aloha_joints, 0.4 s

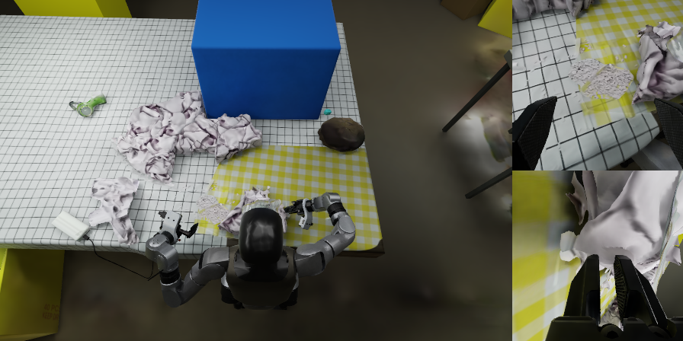R joints -52 -56 52 27 -86 -64 -34, 257 -105 52, 2 79 -61, -15 61 78, 10. L joints 22 40 72 -47 -20 71 -81, 164 274 188, 74 -34 -58, -39 -92 5, 82. Camera -161 19 1190, 47 1 -88, 2 -100 1
[0.383, 0.697, 1.258, -0.820, -0.349, 1.242, -1.413, 1.00, -0.912, -0.977, 0.901, 0.479, -1.501, -1.118, -0.586, 0.12]

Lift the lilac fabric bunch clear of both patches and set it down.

[0.383, 0.697, 1.258, -0.820, -0.349, 1.242, -1.413, 1.00, -0.924, -0.982, 0.895, 0.484, -1.498, -1.108, -0.598, 0.00]
